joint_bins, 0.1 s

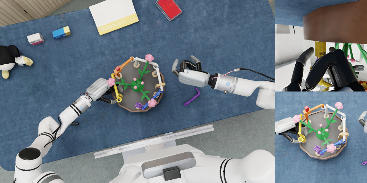R joints 38 -60 0 -98 -118 60 284, 381 -189 222, 74 -12 -66, 2 99 -15, 48, tips -23 95 124, -38 136 140, -30 83 79, -44 83 63, -60 81 54. L joints -37 -96 -6 -49 131 59 -62, 316 106 78, -56 -79 -26, 82 -58 0, 35, tips 19 95 124, 41 126 141, 32 81 77, 43 81 61, 56 86 48. Camera 225 42 1008, 10 -2 -99, -24 -97 0

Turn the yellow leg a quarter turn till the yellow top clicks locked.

128 128 128 128 128 128 128 134 128 128 128 128 128 128 128 128 128 128 128 128 128 128 128 128 128 128 128 128 128 128 108 128 128 128 128 128 128 128 128 128 128 128 128 128 128 128
